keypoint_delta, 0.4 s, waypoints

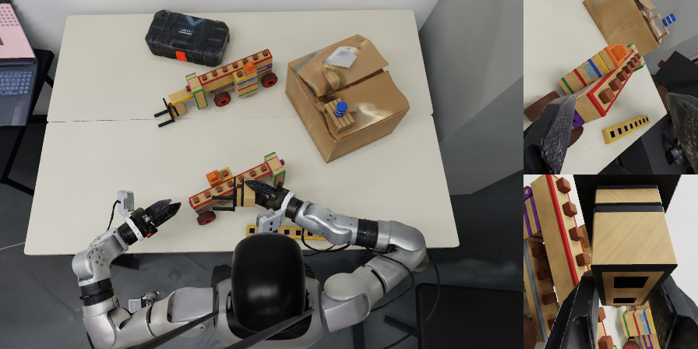R -40 849 251, -88 17 45, 7 -88 46, 31. L -227 864 218, 74 22 64, 53 -78 -34, 66. Camera 1034, -1 95 32, 100 1 0

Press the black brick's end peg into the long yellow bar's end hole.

R500502488504503489499566471 L487477516499454490499443528
